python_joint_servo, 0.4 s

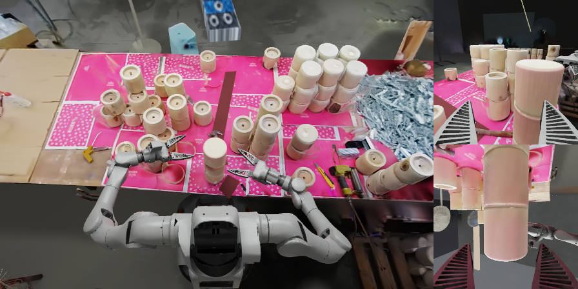R joints -95 -55 -12 -98 -135 -28 -46, 408 -104 338, 47 88 -3, -88 47 0, 118. L joints 72 55 13 -88 -42 -7 -61, 495 142 339, 36 -91 -23, -93 -37 0, 119. Camera -133 3 1525, 47 -1 -88, -2 -100 0
right.servo_j([-1.656, -0.951, -0.205, -1.707, -2.357, -0.488, -0.807])
right.gripper.move(0.118)
left.servo_j([1.256, 0.951, 0.229, -1.531, -0.733, -0.128, -1.057])
left.gripper.move(0.119)

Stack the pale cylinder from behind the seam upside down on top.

right.servo_j([-1.667, -1.003, -0.232, -1.702, -2.323, -0.525, -0.794])
right.gripper.move(0.120)
left.servo_j([1.239, 0.987, 0.261, -1.512, -0.768, -0.149, -1.047])
left.gripper.move(0.120)
